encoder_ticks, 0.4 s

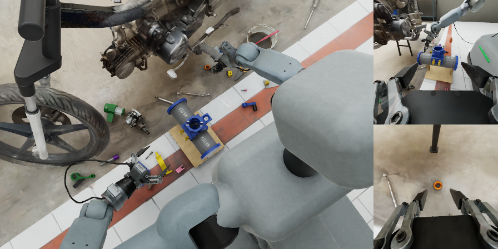R joints -43 64 -8 56 25 -31 -12, 534 -227 12, 43 20 -88, 42 -91 0, 60. L joints 43 -4 53 -97 -48 -46 34, 239 224 299, 25 -91 -34, -96 -28 3, 101. Camera 48 229 1376, 21 -13 -97, -53 -84 0
1561,2771,1954,2687,2338,1691,1914,60,2535,2007,2652,948,1500,1520,2434,101

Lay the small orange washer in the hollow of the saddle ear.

1594,2811,1937,2595,2320,1735,1907,50,2544,2007,2642,948,1500,1519,2435,101
